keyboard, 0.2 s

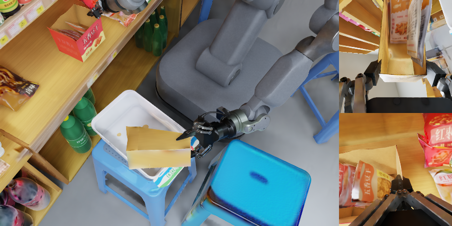R -311 824 906, -67 64 38, 49 0 87, 2. L 45 791 317, -86 -19 -48, 7 87 -48, 71. Camera 960, 2 88 48, 100 -2 0

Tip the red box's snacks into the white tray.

R> x2 L> a2 r9 w7 k8 e2 x41
